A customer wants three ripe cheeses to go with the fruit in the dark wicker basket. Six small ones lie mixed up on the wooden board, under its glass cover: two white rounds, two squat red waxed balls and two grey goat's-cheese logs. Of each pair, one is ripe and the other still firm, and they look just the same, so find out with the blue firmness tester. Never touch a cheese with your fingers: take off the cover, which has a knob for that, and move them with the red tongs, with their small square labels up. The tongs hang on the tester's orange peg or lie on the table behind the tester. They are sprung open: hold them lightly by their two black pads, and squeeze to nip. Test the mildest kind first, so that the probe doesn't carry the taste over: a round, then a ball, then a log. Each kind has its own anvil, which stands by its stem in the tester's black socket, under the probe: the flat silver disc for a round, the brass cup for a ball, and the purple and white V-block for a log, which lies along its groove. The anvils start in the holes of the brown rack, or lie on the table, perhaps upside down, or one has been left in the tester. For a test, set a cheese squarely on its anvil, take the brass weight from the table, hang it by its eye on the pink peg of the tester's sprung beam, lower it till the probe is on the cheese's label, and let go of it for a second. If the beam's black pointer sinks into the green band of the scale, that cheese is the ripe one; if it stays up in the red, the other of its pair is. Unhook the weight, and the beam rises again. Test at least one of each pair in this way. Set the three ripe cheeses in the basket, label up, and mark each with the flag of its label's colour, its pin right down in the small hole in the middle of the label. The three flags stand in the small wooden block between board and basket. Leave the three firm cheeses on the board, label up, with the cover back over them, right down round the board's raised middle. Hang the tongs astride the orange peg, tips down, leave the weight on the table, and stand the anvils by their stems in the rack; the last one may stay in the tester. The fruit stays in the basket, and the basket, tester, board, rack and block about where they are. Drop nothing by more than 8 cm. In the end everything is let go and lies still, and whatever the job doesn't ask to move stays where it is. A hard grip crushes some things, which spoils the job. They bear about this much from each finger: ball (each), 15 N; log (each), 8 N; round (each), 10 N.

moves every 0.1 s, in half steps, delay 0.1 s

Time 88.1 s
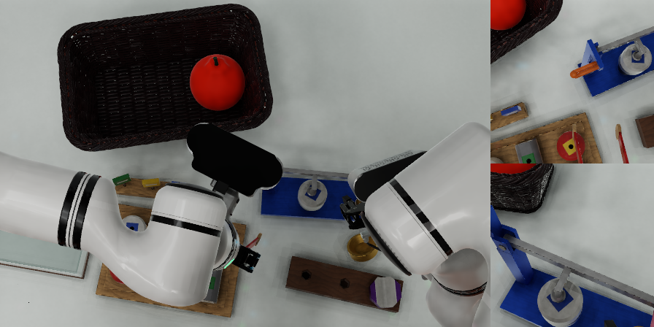C573 R541746308482586547594500535033e533626275 L494722286508599515589500454046e437633285

R502504498500500500473e506500503
R502502498500502500473
R502502498498502500473
R500472498
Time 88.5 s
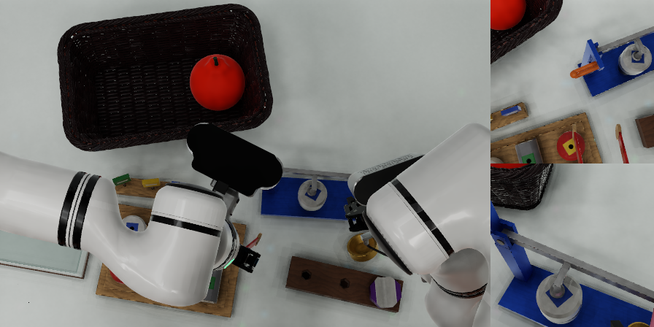C573 R541746308482586547594500534028e533626276 L494722286508599515589500454046e437633285

R498442498
R495426507
R495450509
R487450507
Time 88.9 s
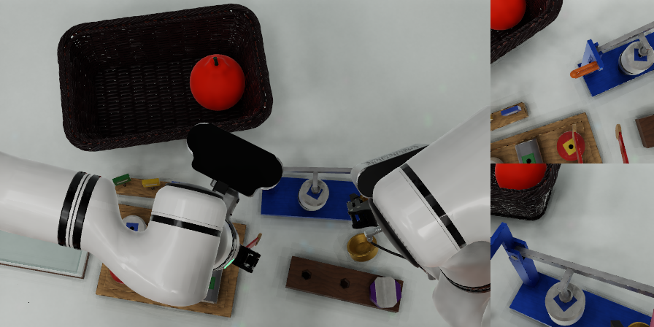C573 R541736307483587546594500534028e533616275 L494722286508599515589500454046e437633285

R478440502
R475434509e470436459
R481456494e462466458
R490478477
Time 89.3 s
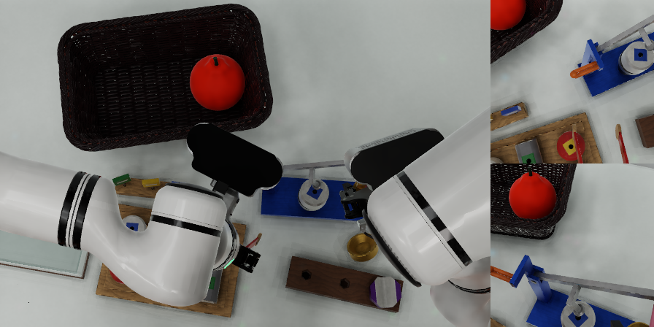C573 R537726307482587547594501533028e529606270 L494722286508599515589500454046e437633285

R512504465 L523504506502496498500
R527516465 L547510509504490498500
R547532469500504498490e495562513 L559510510506488499500
R556540478e511570525 L559510508506488499500
